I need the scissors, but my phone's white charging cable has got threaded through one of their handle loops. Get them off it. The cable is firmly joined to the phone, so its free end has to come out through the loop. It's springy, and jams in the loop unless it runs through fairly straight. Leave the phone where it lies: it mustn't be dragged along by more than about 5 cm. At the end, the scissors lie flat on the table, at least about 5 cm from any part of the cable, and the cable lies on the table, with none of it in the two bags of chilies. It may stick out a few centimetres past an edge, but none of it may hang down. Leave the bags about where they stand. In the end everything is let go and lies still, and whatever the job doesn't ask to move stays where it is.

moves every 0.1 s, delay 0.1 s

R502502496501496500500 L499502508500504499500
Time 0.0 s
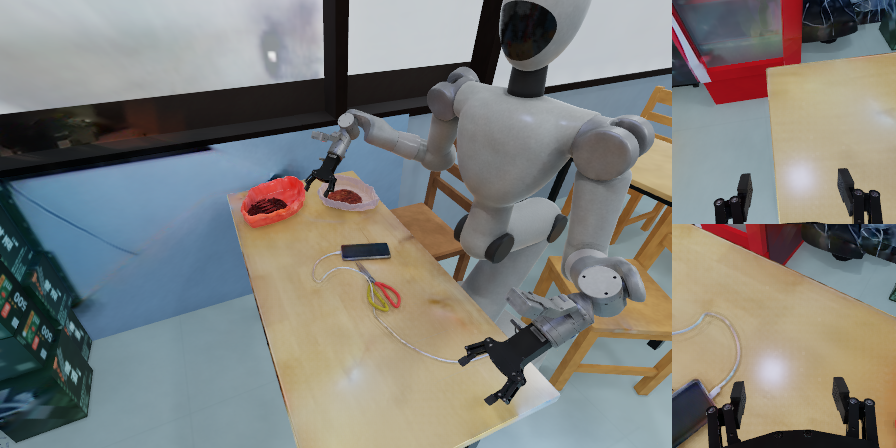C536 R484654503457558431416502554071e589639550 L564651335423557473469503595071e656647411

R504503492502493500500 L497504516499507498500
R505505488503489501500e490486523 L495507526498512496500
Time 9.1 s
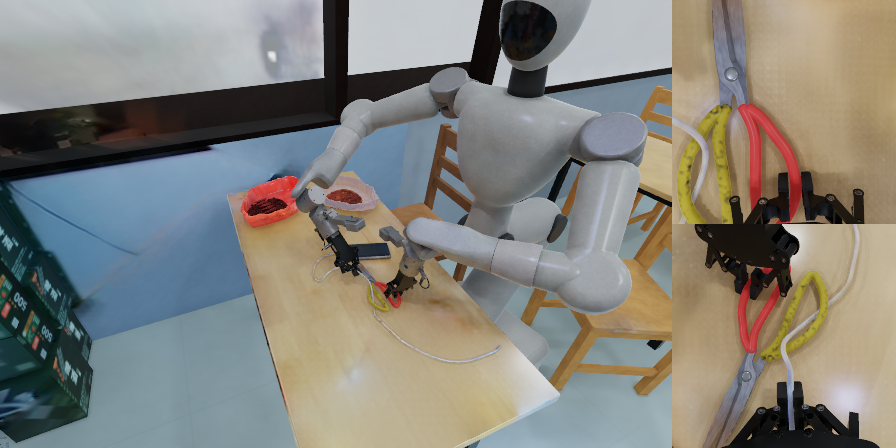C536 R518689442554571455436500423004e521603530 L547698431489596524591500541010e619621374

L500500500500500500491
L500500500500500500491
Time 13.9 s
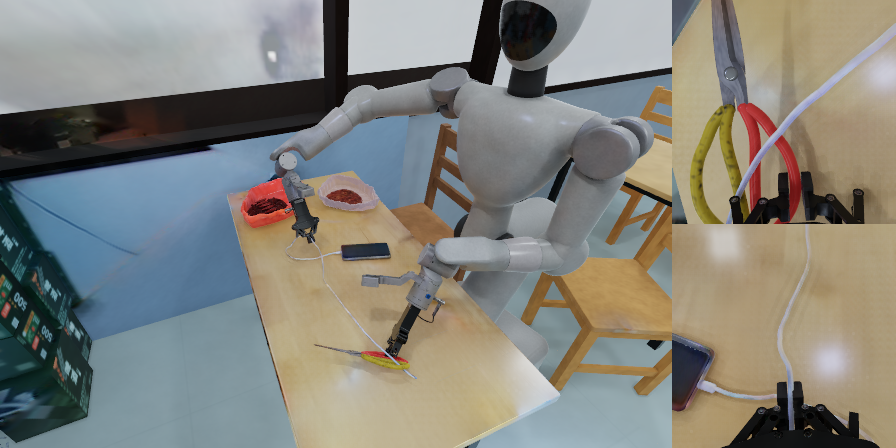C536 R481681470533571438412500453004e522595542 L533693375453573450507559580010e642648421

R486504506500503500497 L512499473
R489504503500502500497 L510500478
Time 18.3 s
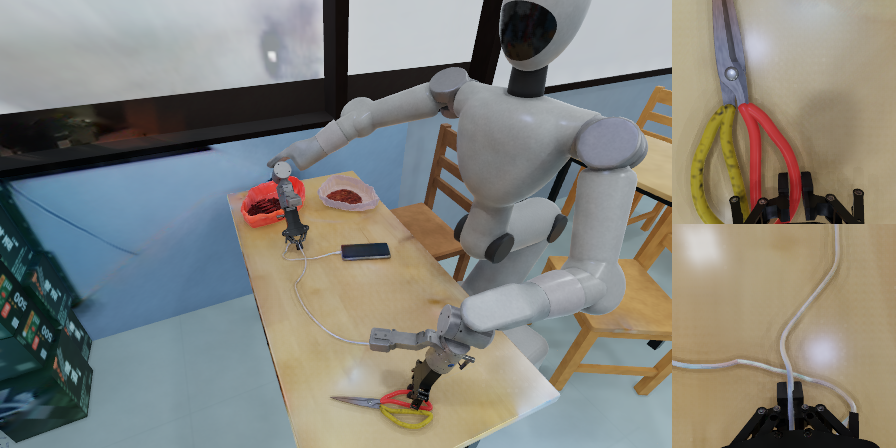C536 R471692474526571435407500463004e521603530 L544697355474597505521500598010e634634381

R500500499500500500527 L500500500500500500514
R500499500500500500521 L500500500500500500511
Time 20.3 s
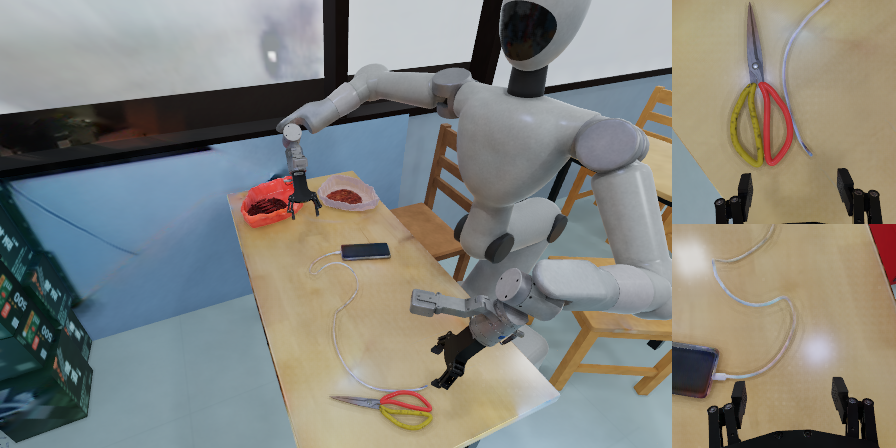C536 R477662479519571432404500473070e529582559 L553668353459591508520500598070e653625370

hold
L496509494500500499492
L491518487499500497492
L486524484499500495478
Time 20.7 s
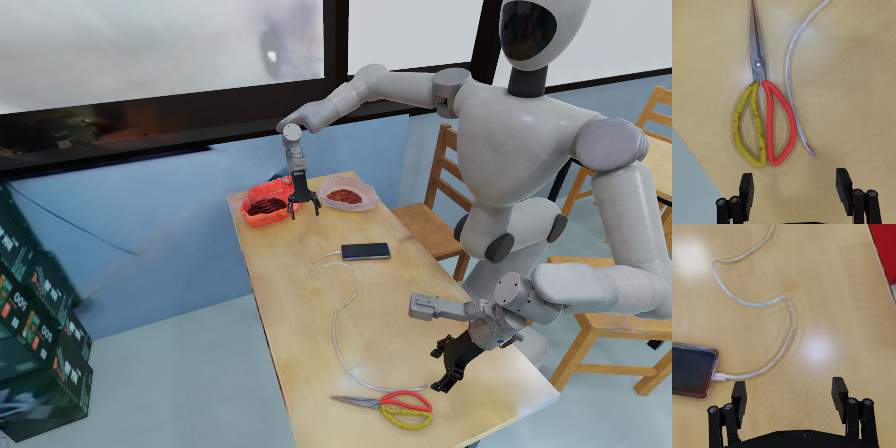C536 R477662479519571432404500473070e529582559 L552671351460591508520500598066e651625370

L484525483499500495482e475490491
L484524483499500495489e475488491
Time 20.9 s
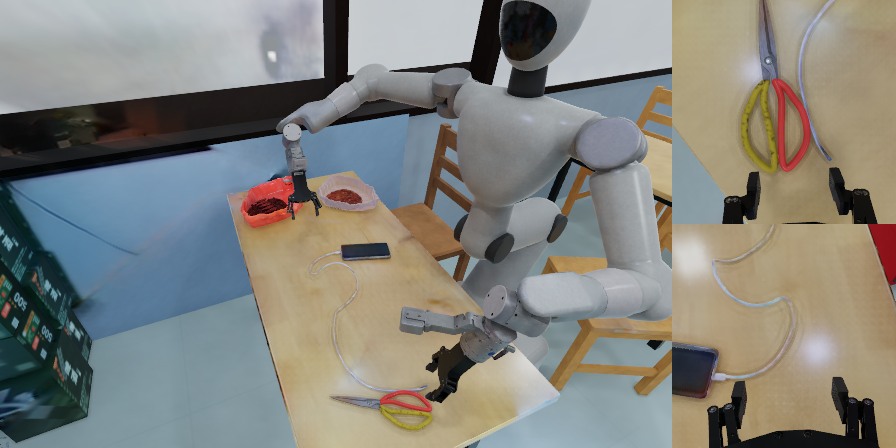C536 R477662479519571432404500473070e529582559 L549676348463593507520500598053e647625369

L487522482499500495482
L486519486499500496484
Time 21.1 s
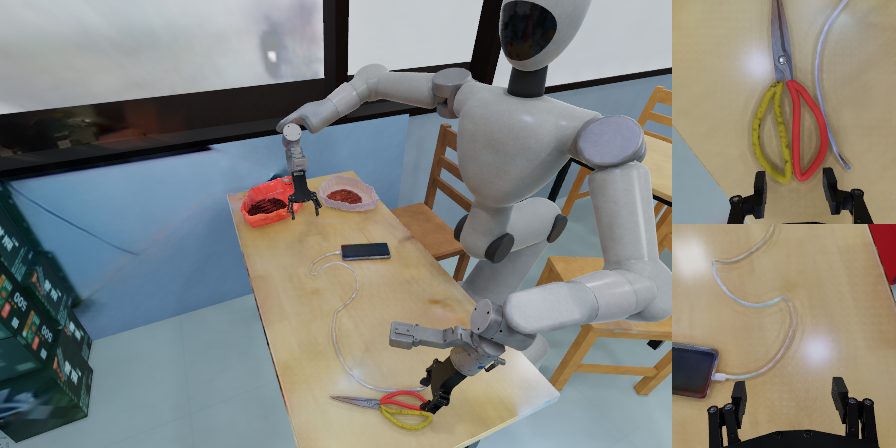C536 R477662479519571432404500473070e529582559 L547681344467594507520500598044e642623368

L488517489499500497490
L490513492500500497500
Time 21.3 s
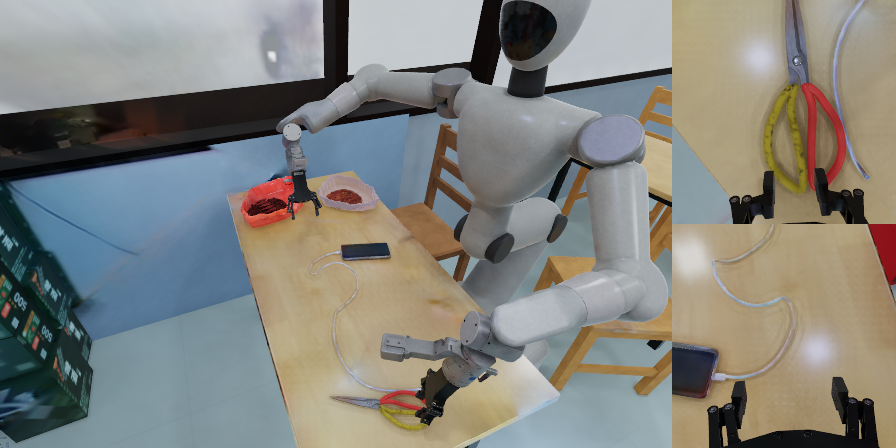C536 R477662479519571432404500473070e529582559 L544685341469595506520500598032e637622368

L493510493e486492497
L495504497e493493496
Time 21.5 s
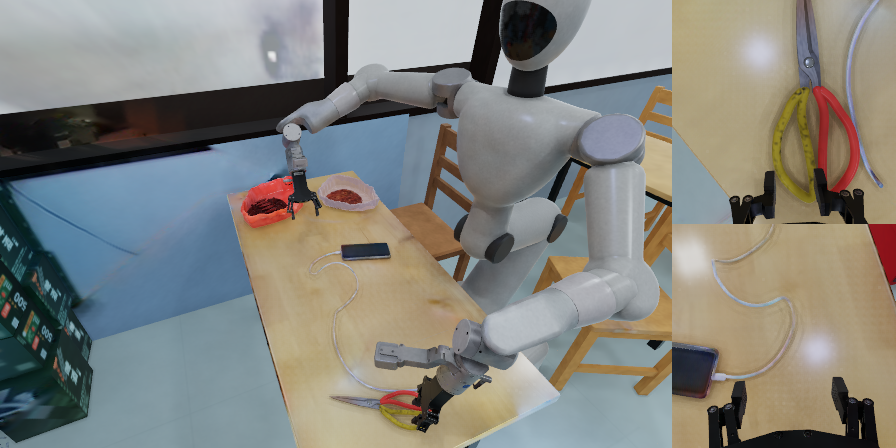C536 R477662479519571432404500473070e529582559 L542688340471596506520500598031e633621368

L497504495499500499492
L497506495499500499492
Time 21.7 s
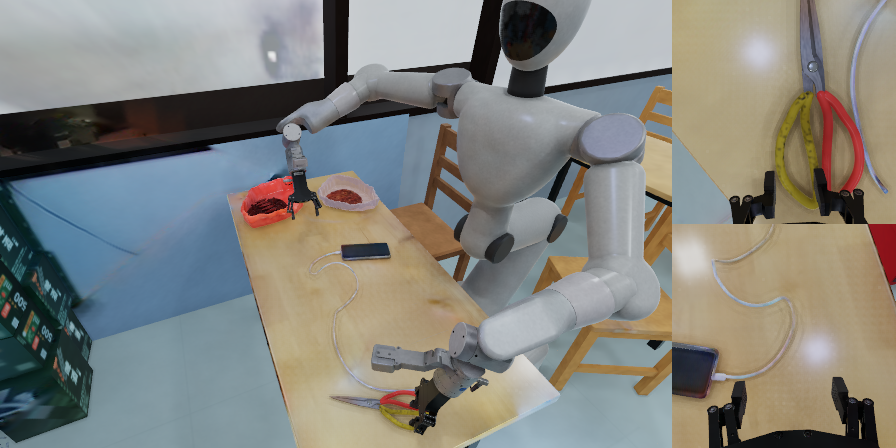C536 R477662479519571432404500473070e529582559 L542689339472596506520500598030e632620367

L496506497499500499494
L496505498
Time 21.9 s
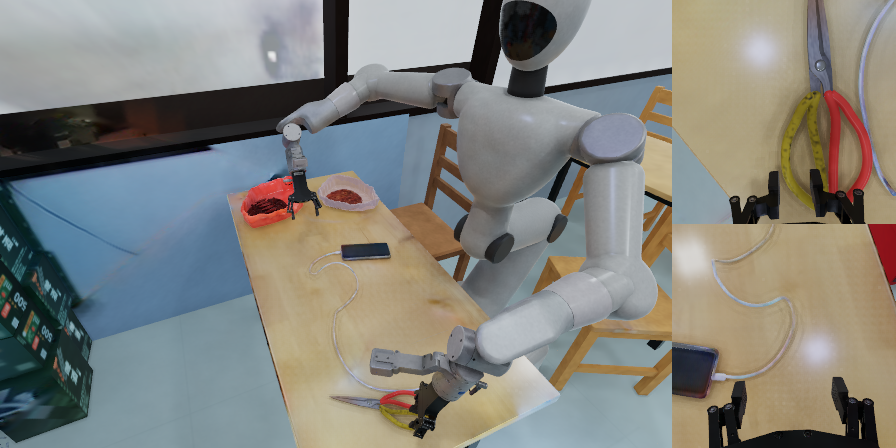C536 R477662479519571432404500473070e529582559 L541690337473596505520500598025e630619367

L495504498500500499500
L496504498e492493498
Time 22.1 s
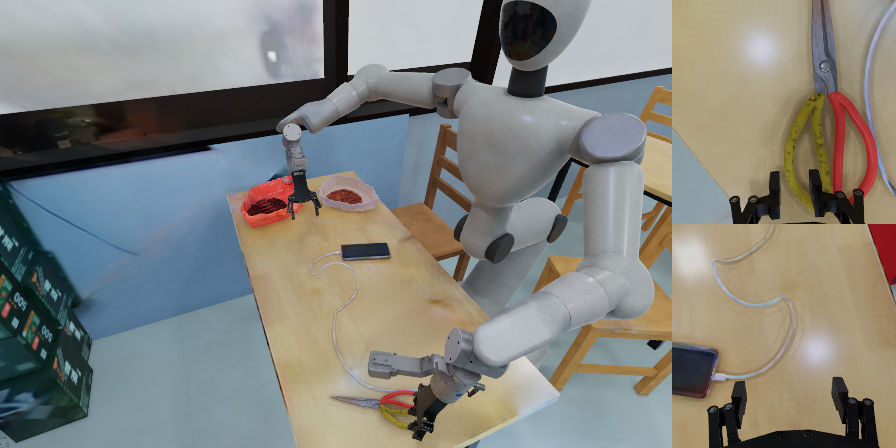C536 R477662479519571432404500473070e529582559 L541691337473596505519500598024e629619368

L496504498e493493498
L499502496
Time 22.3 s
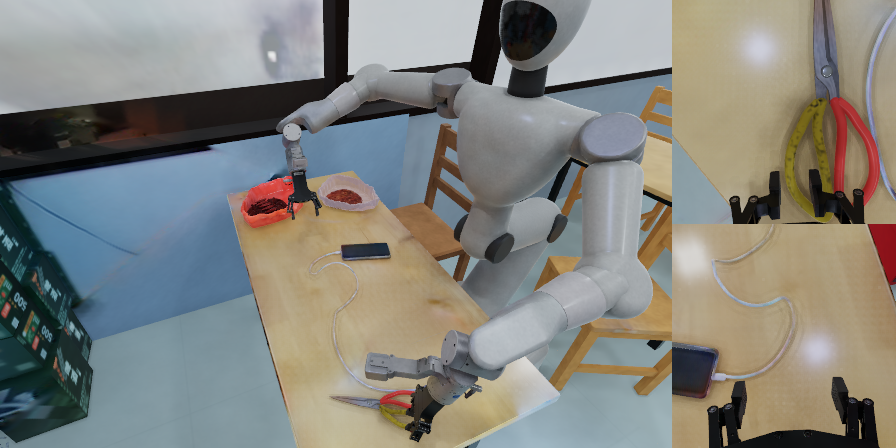C536 R477662479519571432404500473070e529582559 L540692337474596505519500598024e627618367

hold
L498500502
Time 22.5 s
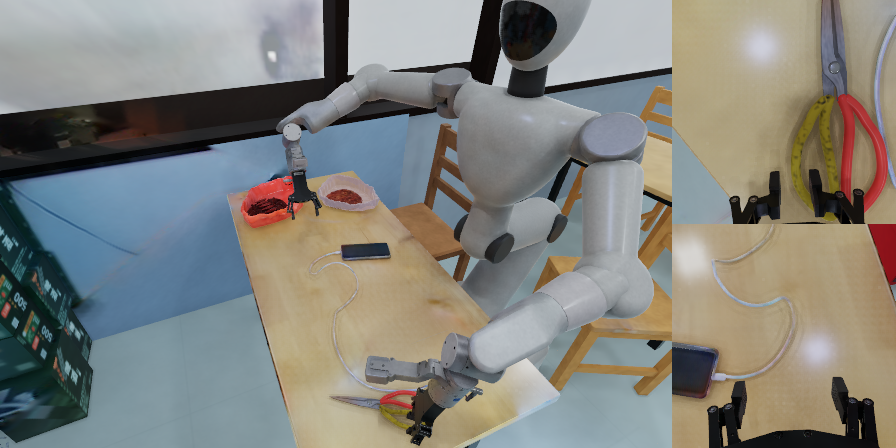C536 R477662479519571432404500473070e529582559 L540692336474596505519500598024e627617367

L499500502
L499500502
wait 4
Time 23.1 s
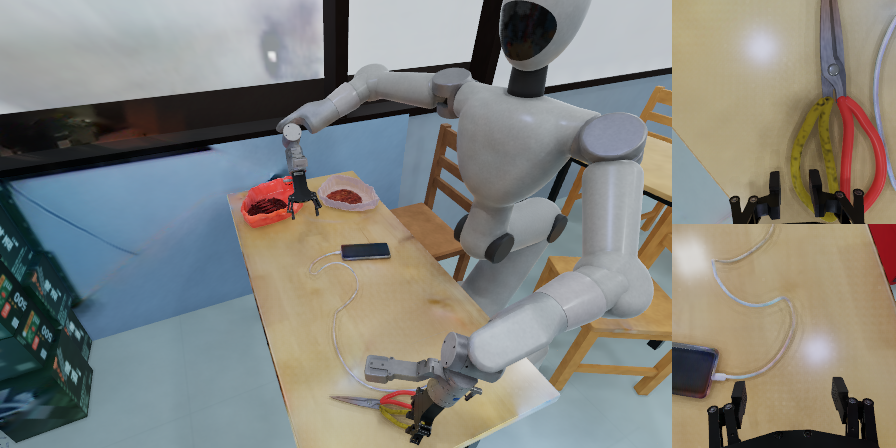C536 R477662479519571432404500473070e529582559 L540692336474596505519500598024e627617367

hold
L499505501
L499508501
L500509502
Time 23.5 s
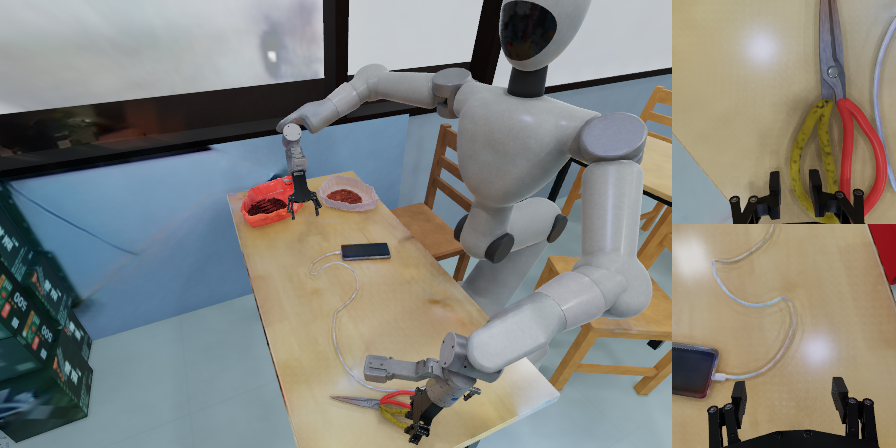C536 R477662479519571432404500473070e529582559 L539693336474596505520501598024e627618367

L501506501
L501506500
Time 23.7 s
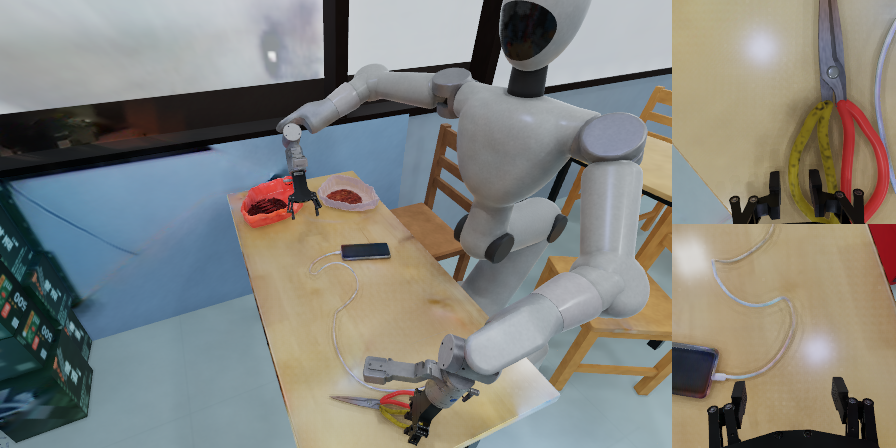C536 R477662479519571432404500473070e529582559 L539695337474596505520500598024e626618368

L501506499
L500505499
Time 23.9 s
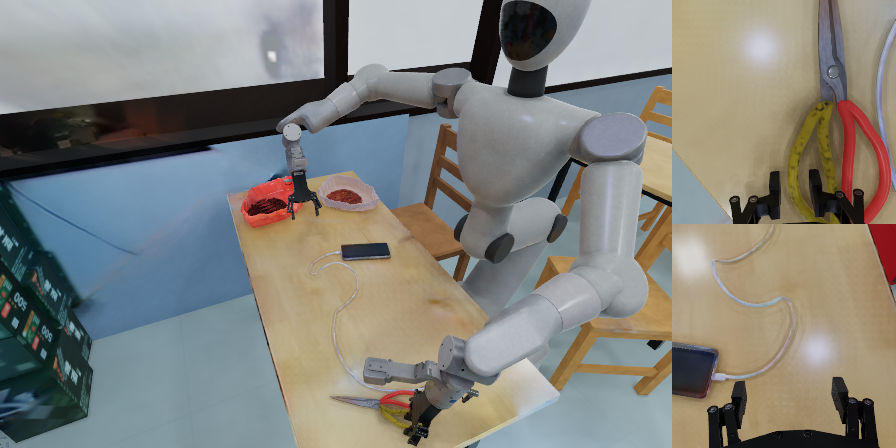C536 R477662479519571432404500473070e529582559 L539696337474596505520500598024e626619368

L500504499
L500504499
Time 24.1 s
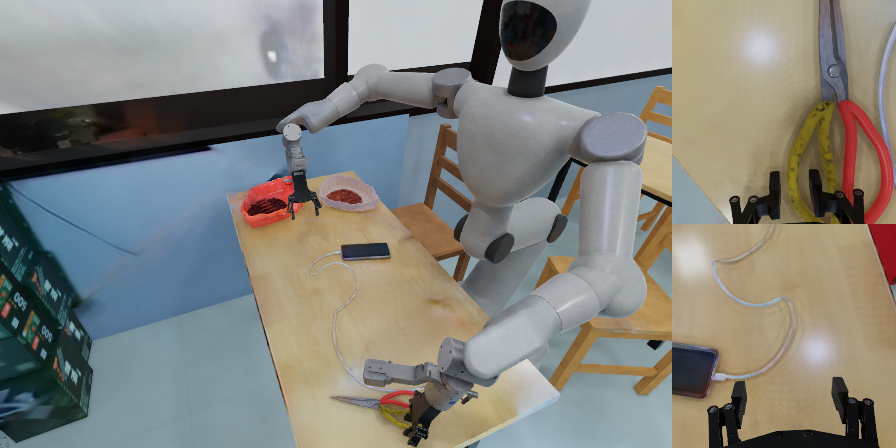C536 R477662479519571432404500473070e529582559 L539697337474596505520500598024e626619369

L500502499500500499477
L500501500500500499477
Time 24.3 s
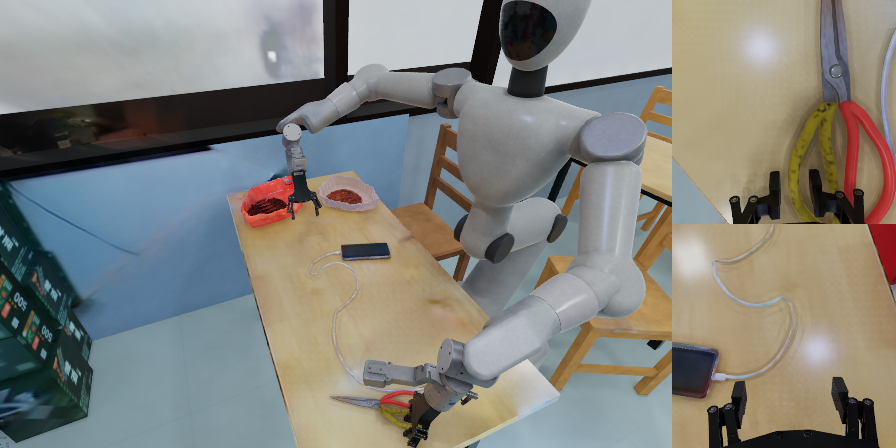C536 R477662479519571432404500473070e529582559 L539698337474596505520500598018e625619369

L500500500500500500488
L500500499500500500491
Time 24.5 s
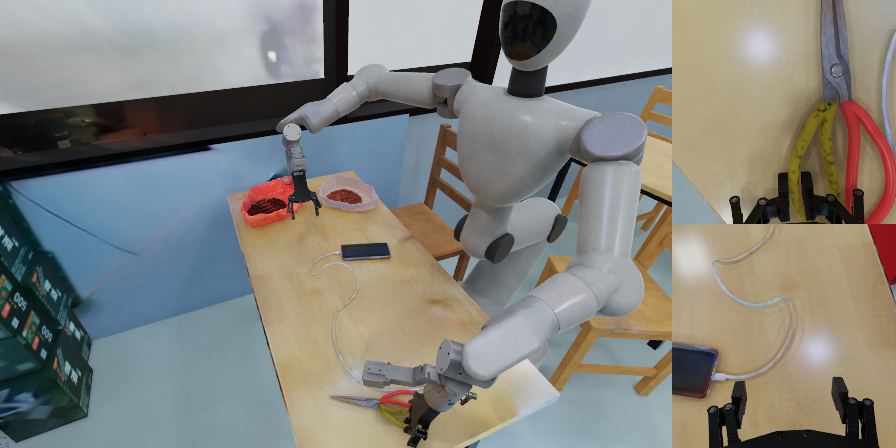C536 R477662479519571432404500473070e529582559 L539698337474597505520500598010e625619369

L501500499500500500491
L501500499500500500491
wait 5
L500490500502500499491
L500480500505500499491
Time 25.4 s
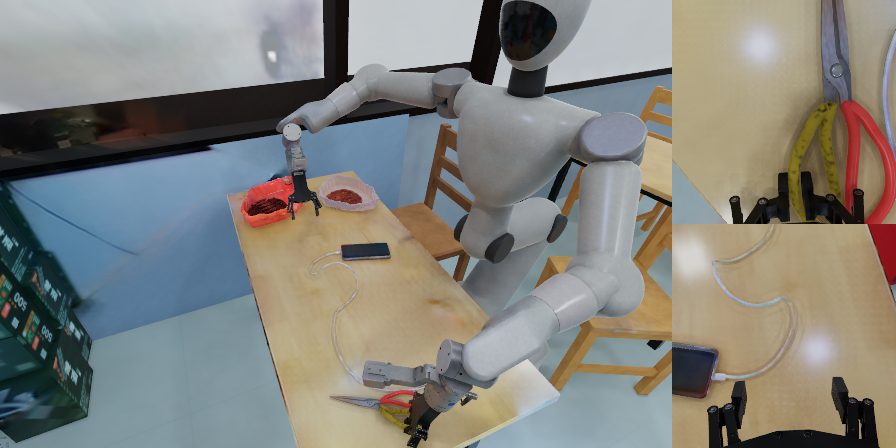C536 R477662479519571432404500473070e529582559 L540698337475597506520499598010e625618369

L498475497505500500491
L498477497505499500491
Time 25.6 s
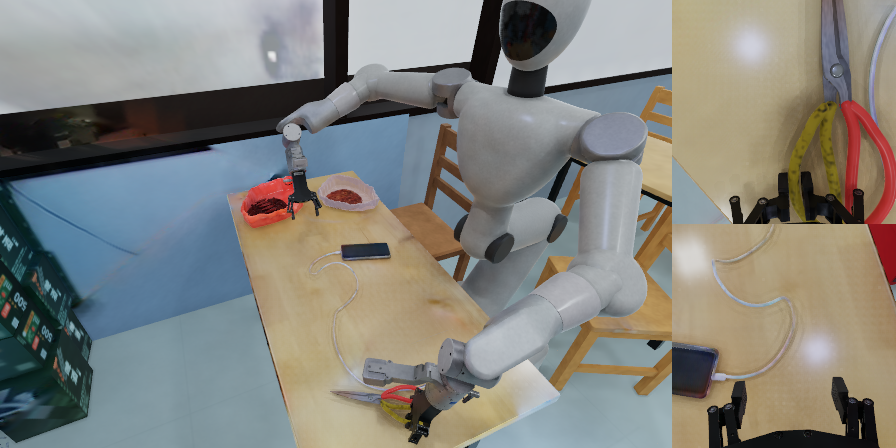C536 R477662479519571432404500473070e529582559 L540693337476596510520495598010e624616367

L499487498
L498494498
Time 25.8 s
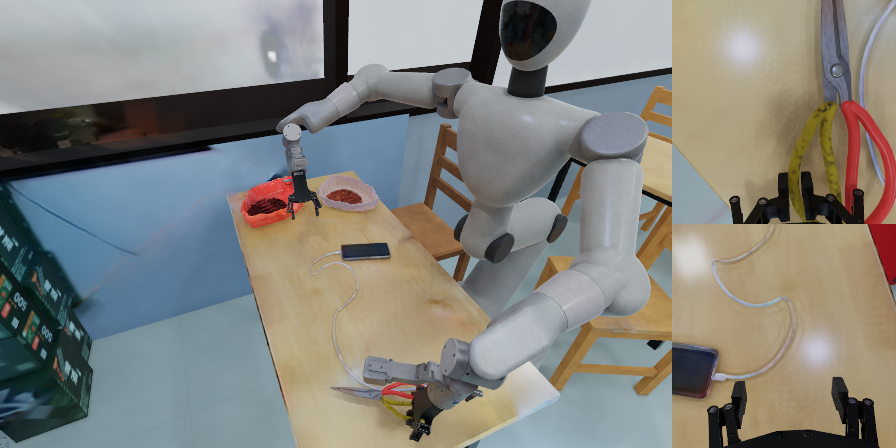C536 R477662479519571432404500473070e529582559 L540690337476596513520492598010e624615366

hold
hold
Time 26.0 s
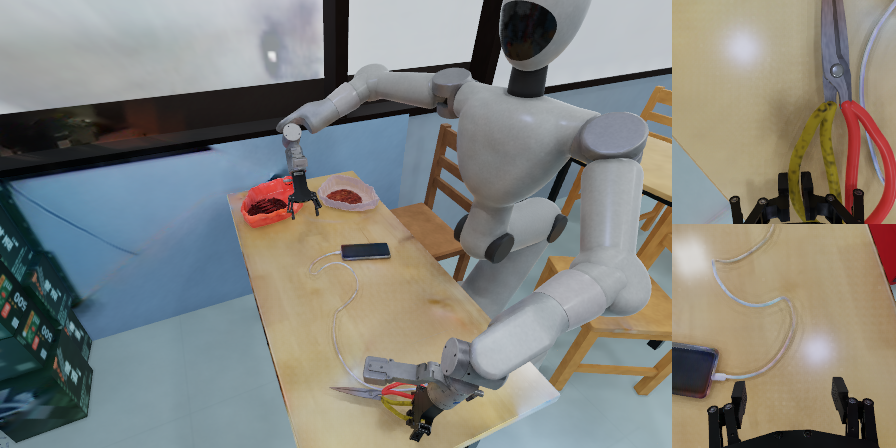C536 R477662479519571432404500473070e529582559 L540689337476596513519492598010e624614366

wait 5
L506500512500504500491
L512500523499507500491
L519503529499508500491
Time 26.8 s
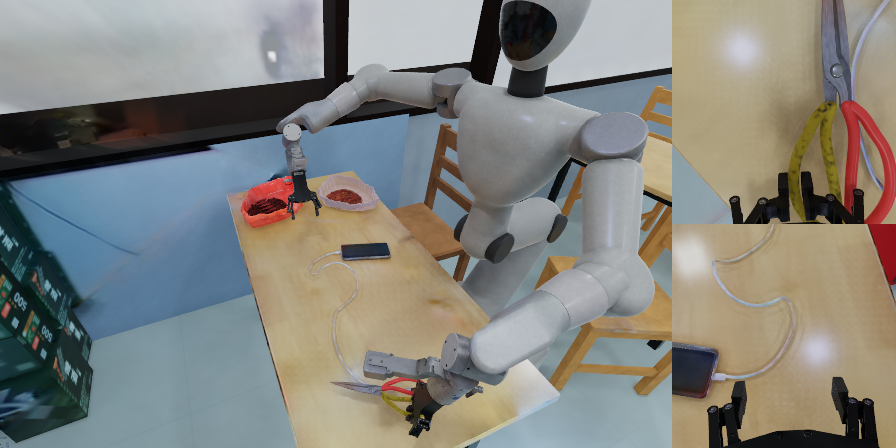C536 R477662479519571432404500473070e529582559 L540688340476596514523492597010e626615366

L520503531500508500491
L520503532500508500491
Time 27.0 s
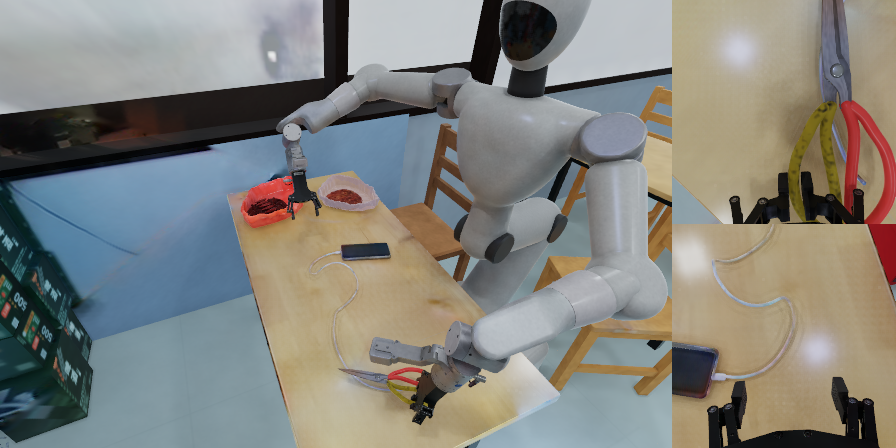C536 R477662479519571432404500473070e529582559 L544688346476596514528493596010e632617365

L513502521499505500491e518496494
L514502521499506500491e518494493
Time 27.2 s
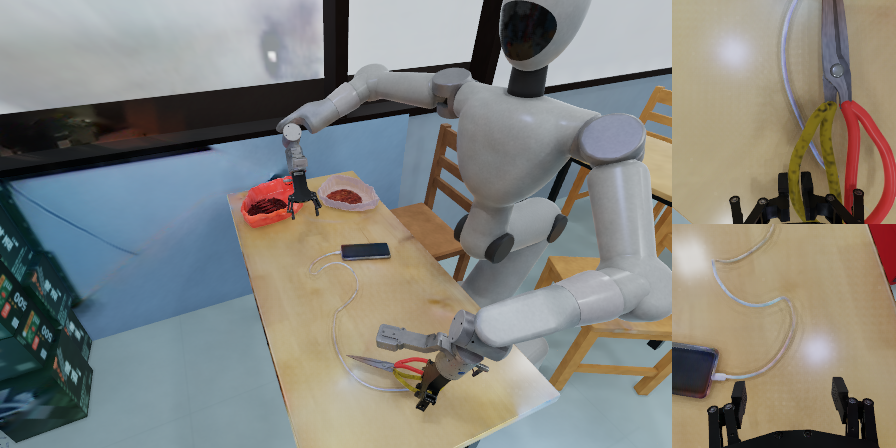C536 R477662479519571432404500473070e529582559 L547689352477596516533492594010e637618364

L518500523498508499491
L519501531499509500491
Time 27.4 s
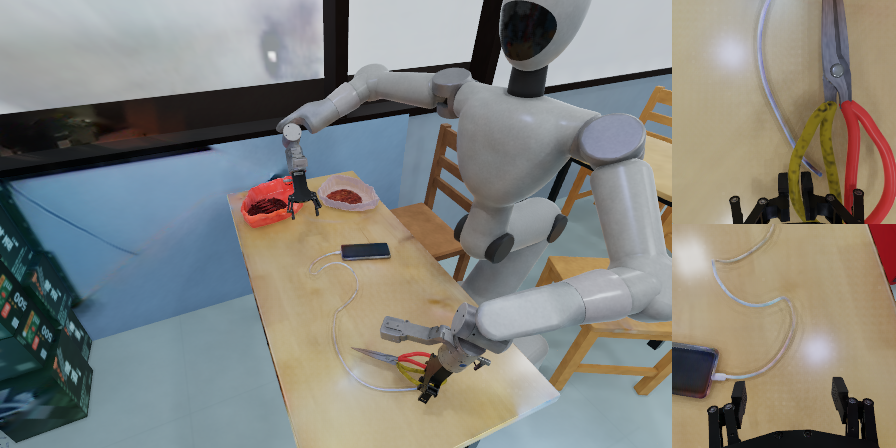C536 R477662479519571432404500473070e529582559 L550688356477596516537493593010e641617363

L514502522499506500491
L514502522500505500491
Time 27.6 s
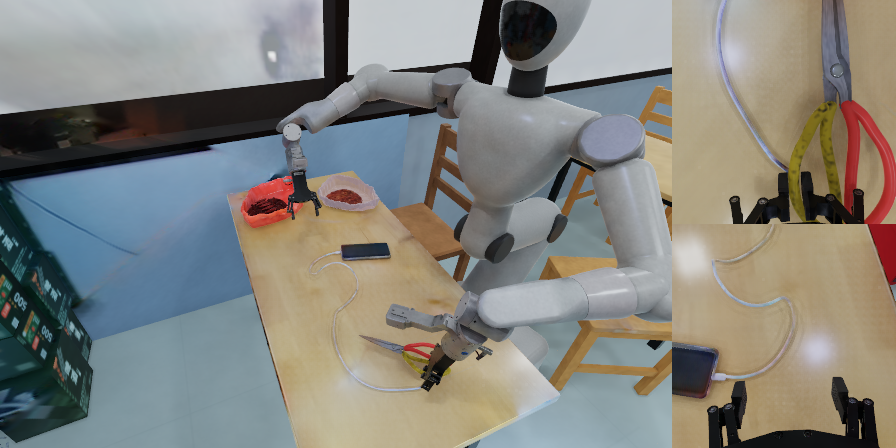C536 R477662479519571432404500473070e529582559 L553689362478596517543494590010e644617363

L516501527499507500491
L519502532499509500491e517496497
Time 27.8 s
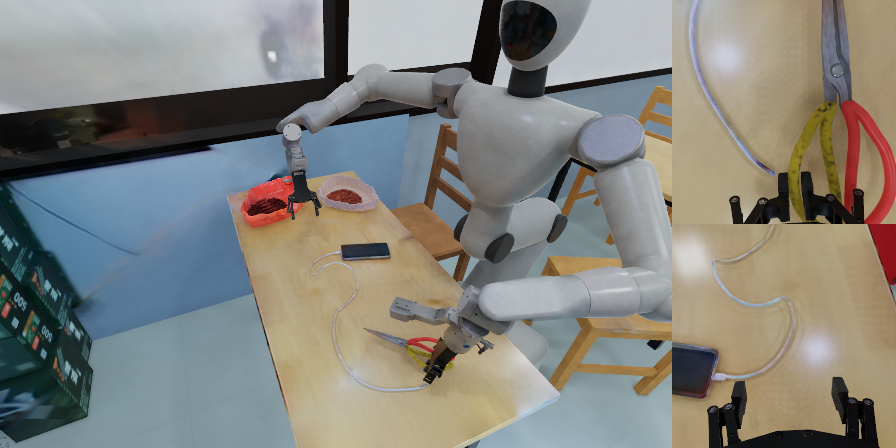C536 R477662479519571432404500473070e529582559 L556688367479596517546494589010e647617363

L514502521499506500491e511494497
L515505519498504500491
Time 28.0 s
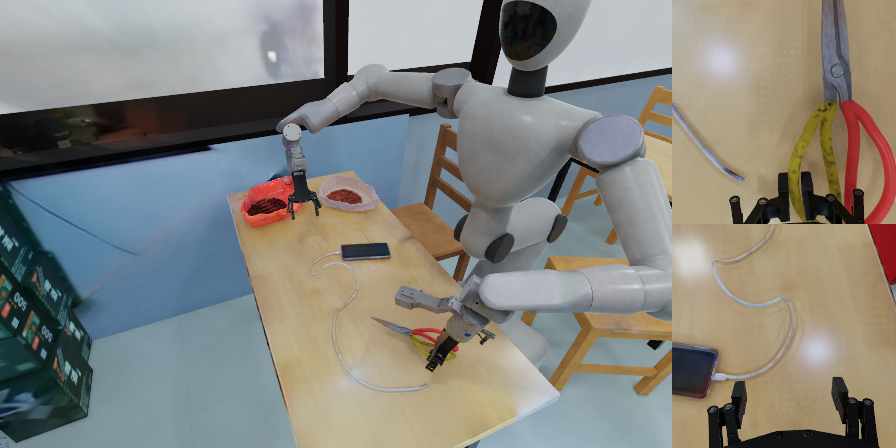C536 R477662479519571432404500473070e529582559 L559689373480596518551495586010e650617363

L515507523498504501491
L516509526499505500491
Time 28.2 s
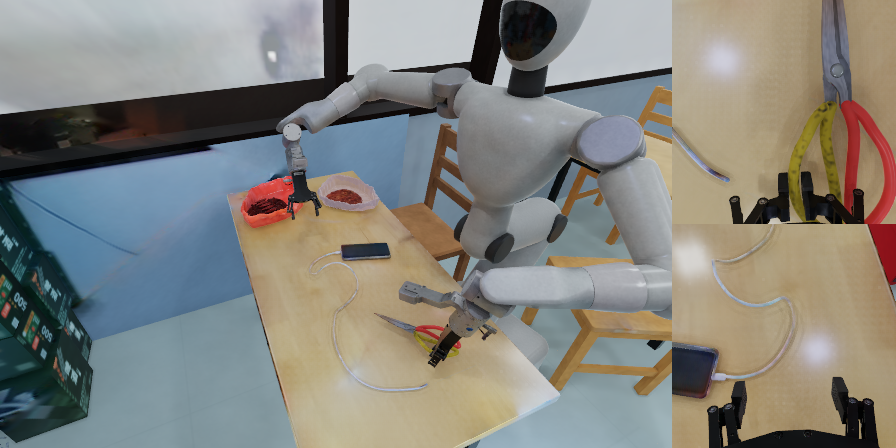C536 R477662479519571432404500473070e529582559 L561690377480596517553496585010e653617363

L513507520499503500491
L510508515498501501491
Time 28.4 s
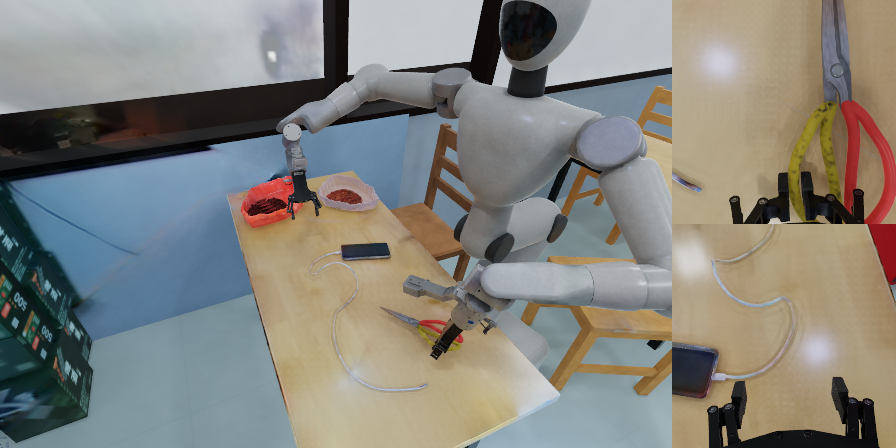C536 R477662479519571432404500473070e529582559 L564691382480596517556497583010e655618364

L508508511
L506507509
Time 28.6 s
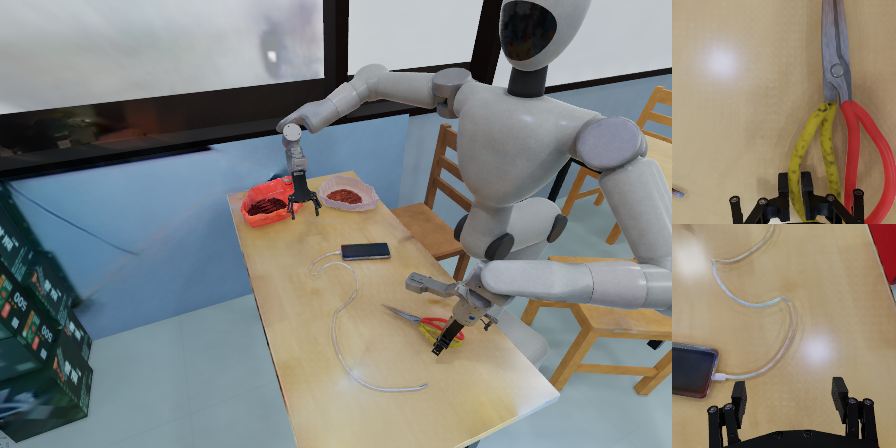C536 R477662479519571432404500473070e529582559 L566693385479596516556498583010e657619365

L504506507499500501491
L503505506
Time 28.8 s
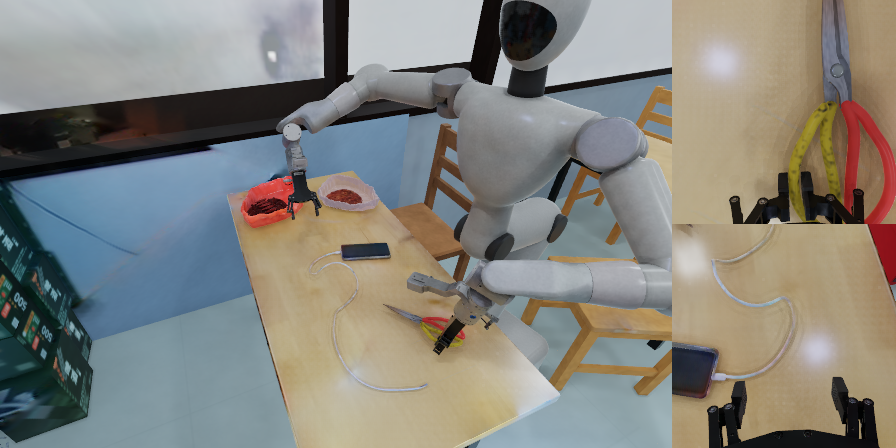C536 R477662479519571432404500473070e529582559 L567694386479597516556499583010e658619366

L503504505
L501504503
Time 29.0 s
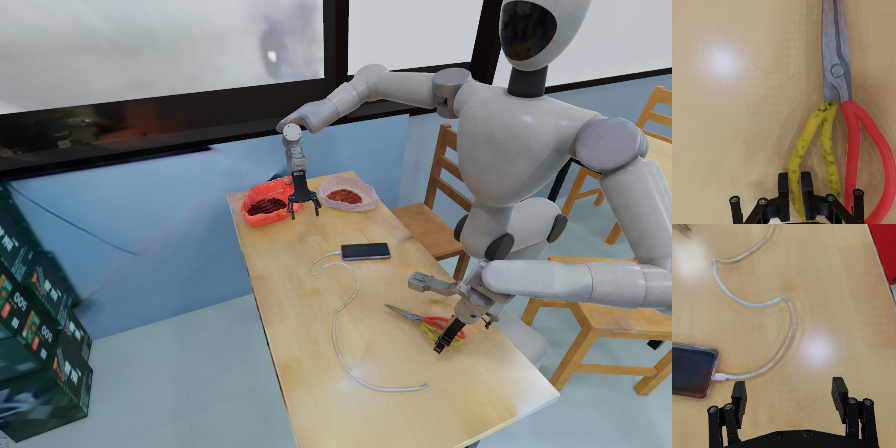C536 R477662479519571432404500473070e529582559 L568695387479596515556499583010e658620366

L501506502
L501507501
